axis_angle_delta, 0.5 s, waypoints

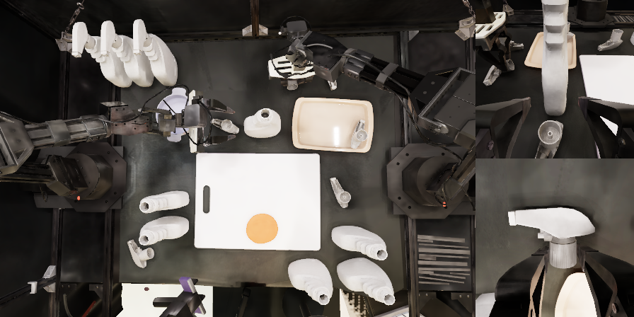R 279 -113 27, -1 4 -100, 11 -99 -4, 30. L 141 55 103, 4 -90 -43, -100 -4 0, 57. Camera 2 -16 856, 7 7 -100, 1 -100 -7

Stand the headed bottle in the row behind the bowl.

right position: 0.0 0.0 0.0; gripper: 0.0
left position: 0.1 -0.4 0.7; rotation: -1.00 -0.02 -0.06 1.3; gripper: 5.8
